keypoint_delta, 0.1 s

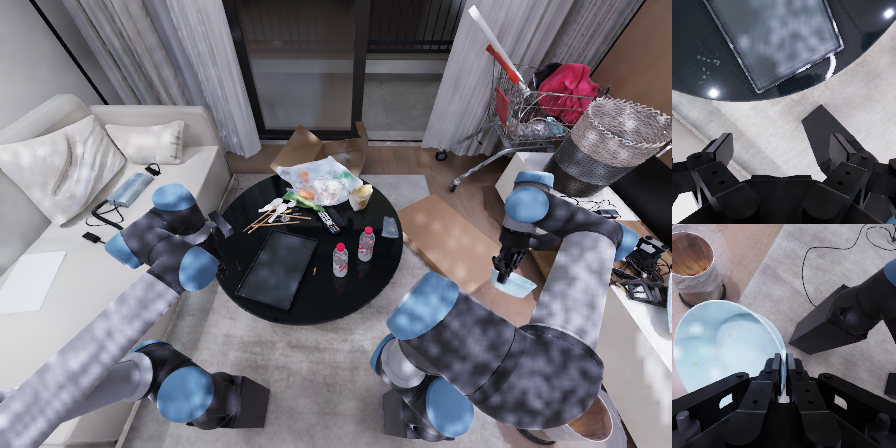R 482 675 338, -4 86 -50, -90 -25 -37, 4. L -374 691 390, -1 100 -4, 70 -2 -71, 85. Camera 1000, -1 78 62, 100 1 0

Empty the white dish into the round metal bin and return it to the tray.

R431440515520515544528524546
